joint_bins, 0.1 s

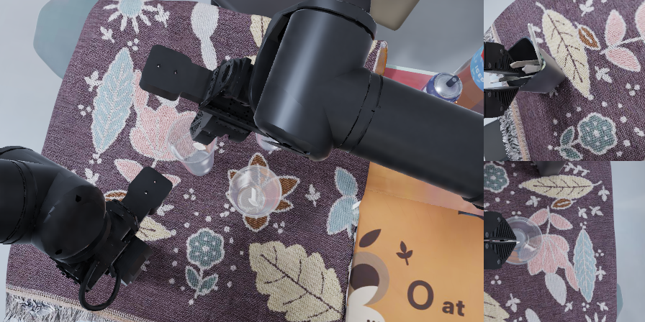R joints -101 -16 85 -94 -85 71 17, 422 111 230, 3 37 -93, 100 -7 1, 1. L joints 20 161 18 -146 173 30 32, 190 207 151, -14 21 -97, -42 -90 -13, 17. Camera 206 3 923, 24 5 -97, 19 -98 0

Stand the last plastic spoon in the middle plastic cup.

130 135 131 134 129 129 126 0 128 128 128 128 128 128 128 43
